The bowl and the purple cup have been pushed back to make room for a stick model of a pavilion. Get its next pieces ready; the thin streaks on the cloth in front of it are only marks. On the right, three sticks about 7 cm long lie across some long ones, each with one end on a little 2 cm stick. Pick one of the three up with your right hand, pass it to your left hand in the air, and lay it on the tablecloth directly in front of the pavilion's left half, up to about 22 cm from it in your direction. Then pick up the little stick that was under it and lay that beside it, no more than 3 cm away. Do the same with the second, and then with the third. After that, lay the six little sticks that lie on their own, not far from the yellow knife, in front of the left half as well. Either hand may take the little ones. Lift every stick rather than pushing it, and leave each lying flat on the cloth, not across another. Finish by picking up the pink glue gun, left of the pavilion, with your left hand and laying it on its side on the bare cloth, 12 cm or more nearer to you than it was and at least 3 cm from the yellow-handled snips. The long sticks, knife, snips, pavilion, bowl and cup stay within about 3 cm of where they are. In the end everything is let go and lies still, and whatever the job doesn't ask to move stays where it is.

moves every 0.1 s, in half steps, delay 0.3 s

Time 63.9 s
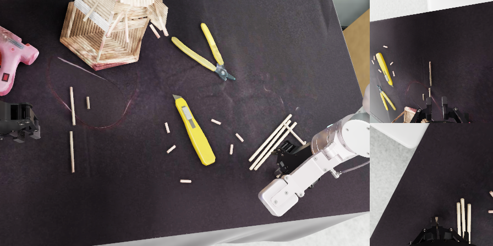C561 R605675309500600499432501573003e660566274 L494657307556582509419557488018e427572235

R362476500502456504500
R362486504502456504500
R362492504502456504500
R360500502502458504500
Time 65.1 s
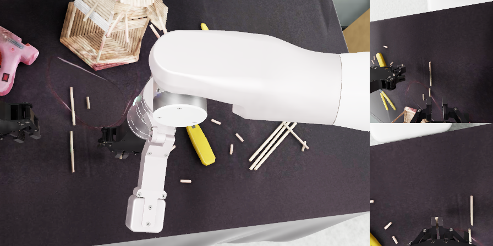C561 R527671309494600499400494495003e604571299 L494657307556582509419557488018e427572235

R494518500
R500508502
hold
hold
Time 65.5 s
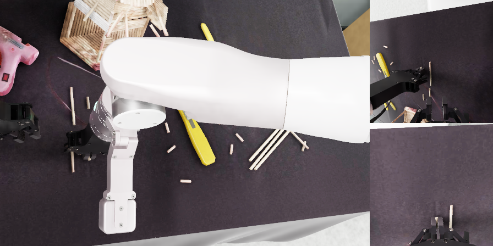C561 R518677309493600499401493486003e593576297 L494657307556582509419557488018e427572235

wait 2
R500500500500500500514
R500498500500500500510
R502488500500500500507
R508482500
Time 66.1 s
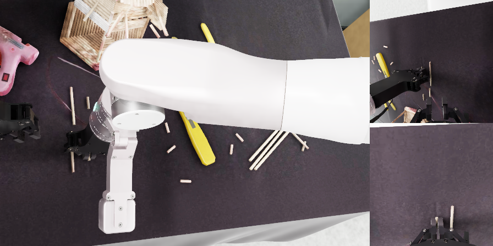C561 R518677310493600499401493486005e593576297 L494657307556582509419557488018e427572235

R532470508500494498500
R555460515500490498500
R593462525502484498500
R619468529502478498500
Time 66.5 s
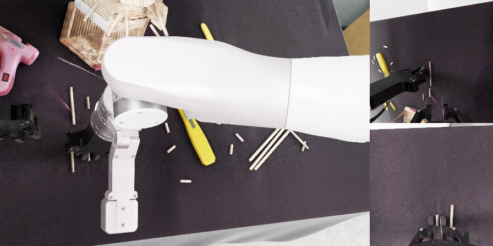C561 R519675309493600499401493484012e595574297 L494657307556582509419557488018e427572235

R635476530502476498500
R634478532502476498500
R635486530502476496500e609484478
R635492530502478496500e606494470
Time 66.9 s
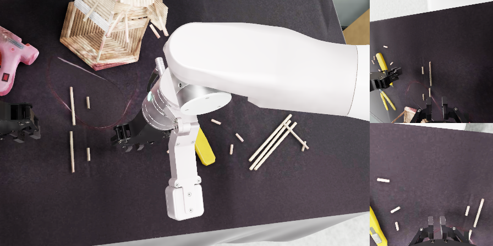C561 R538669314494600499404494471012e611567299 L494657307556582509419557488018e427572235

R631496526500478498500
R633498526500476498500
R635498528500478498500
R635500528500478498500
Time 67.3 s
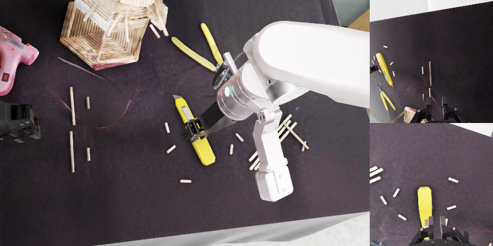C561 R565667320497600499412497453012e632564294 L494657307556582509419557488018e427572235

R633500528500478498500
R633500528500478498500
R617504525502482498500
R603508520502486498500e523468477
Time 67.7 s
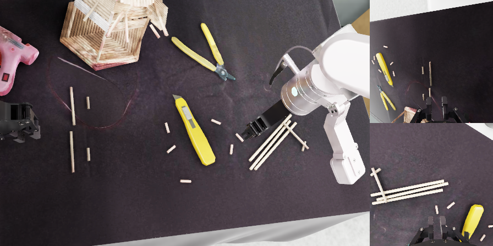C561 R592667326499600499422499437012e648563286 L494657307556582509419557488018e427572235

R563510514500492500500e504466494
R537506512
R510504507
R504500502
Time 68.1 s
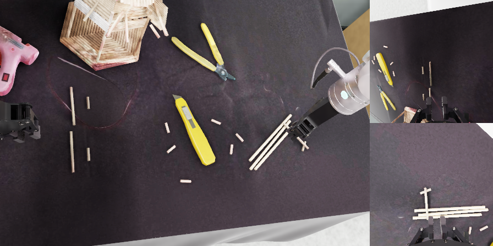C561 R613668329500600500431499428012e656561279 L494657307556582509419557488018e427572235

hold
hold
hold
hold
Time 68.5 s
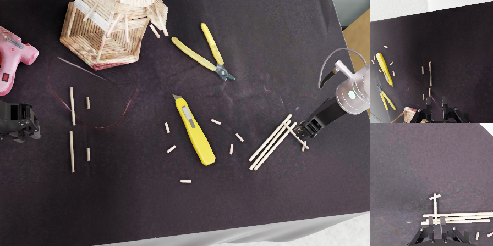C561 R616669330500600500432500427012e656560279 L494657307556582509419557488018e427572235

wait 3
R502518498500498500500
R506534494500496500500
R509540490
R506534494
R502522498
R502514500
R502508500
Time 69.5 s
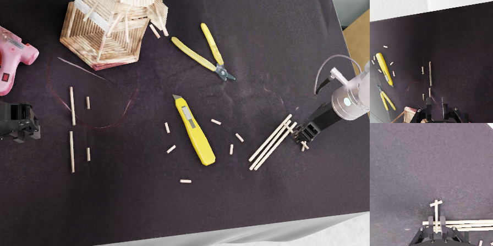C561 R617674330500600500433500426012e656561280 L494657307556582509419557488018e427572235

R502506500
R500504500500498500495
R500502500500498500495
R500500500500500500495
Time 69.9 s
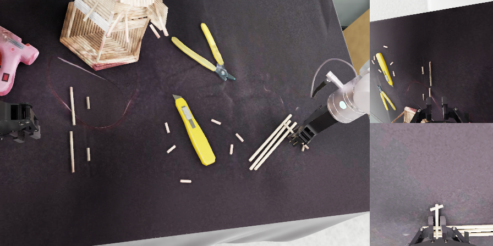C561 R617677330500600500433500426012e655562280 L494657307556582509419557488018e427572235

R500500500500500498495
hold
hold
hold
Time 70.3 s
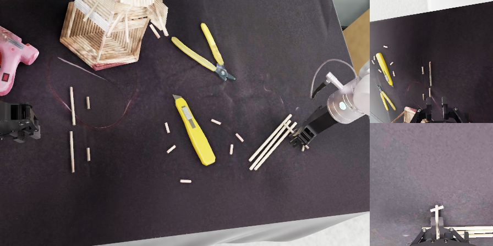C561 R617677330500600500433500425004e655562280 L494657307556582509419557488018e427572235

hold
R498490500500502502507
R494482500
R468468498496508508500
R440460497493514516500
R402460496491520524500
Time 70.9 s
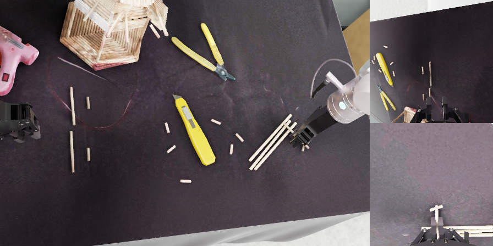C561 R617676329500600500433500426003e655562280 L494657307556582509419557488018e427572235

R376466491486526529500e475498521
R364472488482530533500e468502526 L516498503500500498500
R370474495484530531500 L532494506500500496500
R368474494484530531500 L568488508500502492500
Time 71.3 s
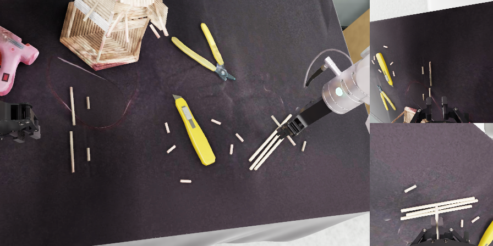C561 R601669327486599493425485436003e654562281 L494657307556582509419557488018e427572236

R364476488484530533500 L592484511501502488500
R366476488484530533500 L609482512503502486500
R367478486482530533500 L613482515503502486500
R371478487482528531500 L612482510501502486500
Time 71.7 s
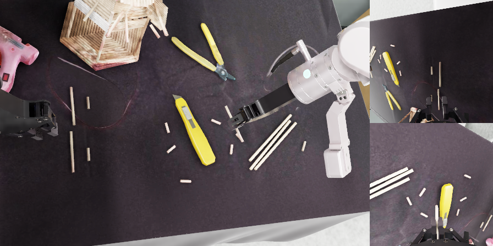C561 R573663325460591487420459457003e648563286 L503655309560580509421560488018e429572239

R379478487484528529500 L606482510501502488500
R412484491489520521500 L578488506501502490500
R439490488491512514500 L556490503500502494500
R470496496496506506500 L526496503
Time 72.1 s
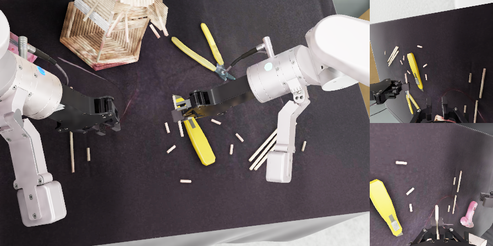C561 R546658323437577488425436481003e643568289 L524652312567573511427568489018e433575247

R490500497 L510498503
hold
hold
L508512502
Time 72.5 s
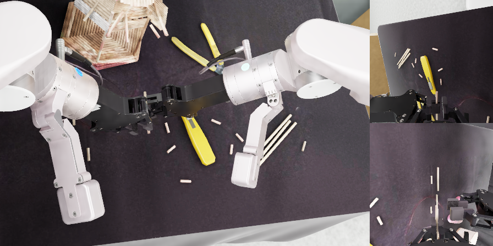C561 R535655322430571490430429490003e640571290 L533650313570571510430570490018e437576252

L518522505
L522526503
L520524501
L514516501
L508510500
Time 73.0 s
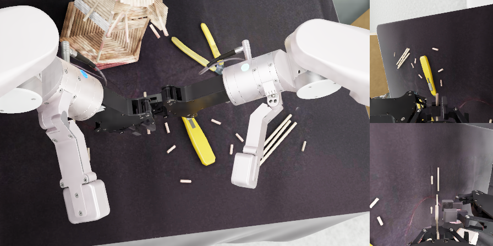C561 R536656321430571490430429490004e640571290 L536652313570571510430571490018e438577253

L504506500500500500495
L502504500500500500495
L500504500500500500494
L500502500500500500495
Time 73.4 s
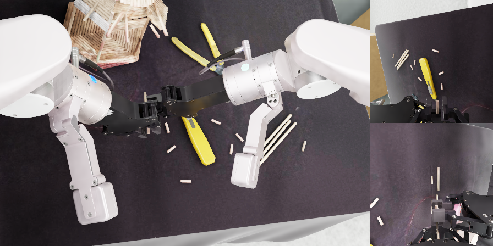C561 R536656321430571490430429490004e640571290 L538655314570571510430571490017e440579255

L500502500500500500495
L500502500500500500495
L500502500500500500495
hold
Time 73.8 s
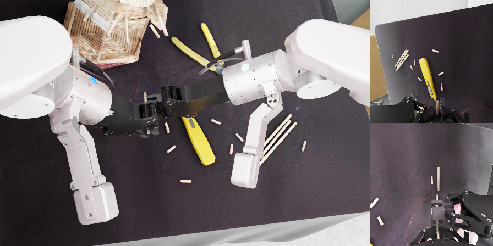C561 R536656321430571490430429490004e640571290 L538655314570571510430571490009e440579255

hold
hold
R502500500500500500514
R502498500500500500509 L500500500500500500507
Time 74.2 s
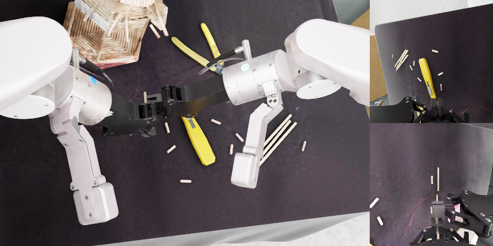C561 R536656321430571490430429490003e640571290 L538655314570571510430571490003e440579255

R510492503500500500506
R516486503
R542482504500504494500 L494506502500500506500
R564484504499506488500 L490510503499500514500
R596498507497514480500 L482518507496500528500
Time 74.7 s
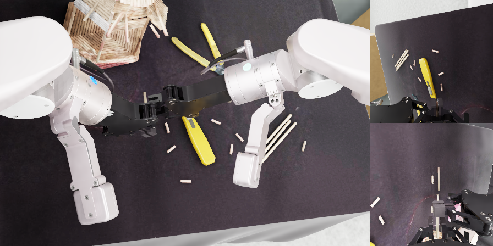C561 R537655322430571490430430490013e641570290 L538655314570571510430571490003e440579255

R616512509498518472500 L475524509496500536500
R628522507496520468500 L471528512496502542500
R628522507496522466500 L467530512493502544500
R630524507496522466500e542494460 L469528514493500546500
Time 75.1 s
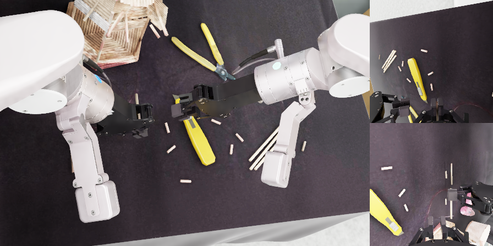C561 R552655323439579494421438496013e648566285 L535659314559580509421559488003e442577258

R628522505496522466500e538500462 L469530514495500546500
R628524505496522468500 L471530512495502544500
R626524505496522466500 L469532512493502544500
R630524507496522466500 L477530511496500534500
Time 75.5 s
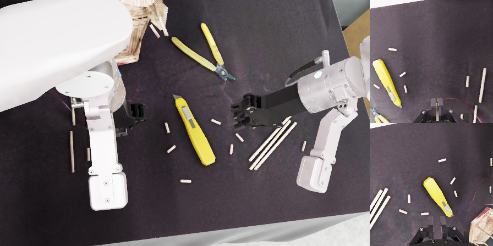C561 R579660325460592499409461510013e657562278 L528666316530595504406531486003e451574266

R630524507498522466500 L487528509497500524500
R616526507498520470500 L492528502497500512500
R596526505497516474500 L498526498
R560520505499510484500 L498520498
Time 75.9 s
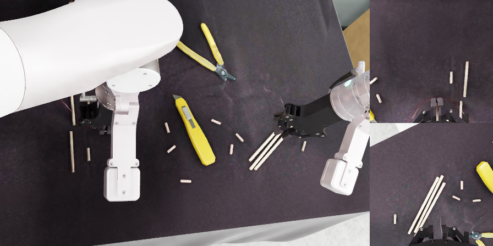C561 R605665326484599501405485526013e661562273 L522672318504600501401504485003e461573273

R530518500498504492500e502512498 L500514500e510494507
R510510501e502512498 L500506500e510490507
hold
hold
